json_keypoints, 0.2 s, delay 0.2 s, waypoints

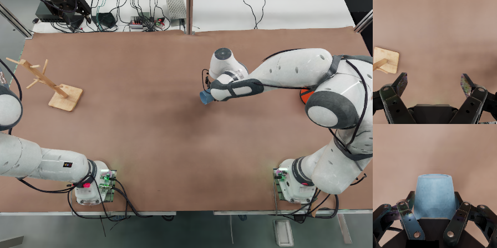R 434 -119 81, 1 0 -100, -88 -48 -1, 71. L 564 469 466, 4 -5 -100, -2 -100 5, 84. Camera -105 25 1037, 35 1 -94, -1 -100 -1
{"right": {"points": [433.1, -120.0, 200.8, 474.1, -97.6, 81.3, 394.1, -141.3, 80.3]}, "left": {"points": [559.4, 474.8, 585.8, 563.0, 417.2, 468.5, 564.9, 520.7, 463.5]}}

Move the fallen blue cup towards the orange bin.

{"right": {"points": [414.2, -60.6, 205.0, 438.4, -54.7, 84.9, 388.5, -66.5, 85.2]}}
